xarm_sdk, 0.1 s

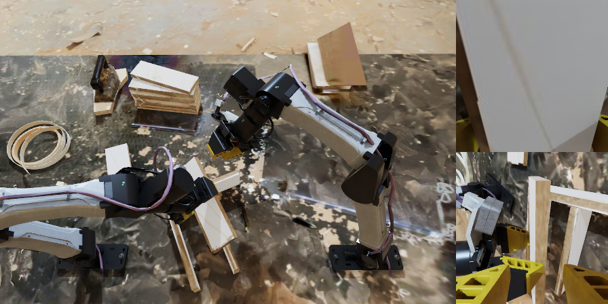R 208 19 251, -31 61 -73, 34 -64 -69, 40. L 114 68 165, 29 -55 -78, 34 -70 62, 79. Camera -155 -11 859, 52 1 -85, 1 -100 -1
right.set_servo_cartesian([208.4, 19.4, 250.7, -136.6, -0.9, 27.5])
right.set_gripper_position(361)
left.set_servo_cartesian([113.8, 68.1, 164.8, 141.4, -0.9, 26.7])
left.set_gripper_position(710)

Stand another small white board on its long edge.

right.set_servo_cartesian([207.3, 27.1, 238.8, -137.4, 0.7, 27.6])
right.set_gripper_position(355)
left.set_servo_cartesian([117.3, 47.6, 193.2, 134.0, -0.4, 28.3])
left.set_gripper_position(599)
